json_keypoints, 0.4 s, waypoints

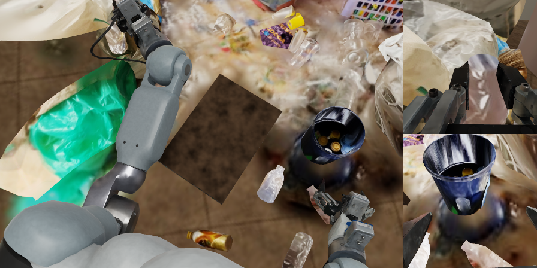R 422 -206 226, 79 13 -59, 18 -98 1, 101. L 566 555 359, 48 85 -23, 88 -46 15, 27. Camera 113 52 1189, 25 14 -96, 48 -88 0
{"right": {"points": [327.0, -221.8, 297.4, 411.7, -146.0, 225.5, 433.0, -265.5, 227.2]}, "left": {"points": [507.5, 453.8, 386.0, 586.1, 544.4, 362.3, 544.9, 566.1, 355.2]}}

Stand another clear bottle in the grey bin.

{"left": {"points": [555.7, 491.3, 374.6, 608.1, 595.9, 346.2, 589.5, 602.9, 344.3]}}
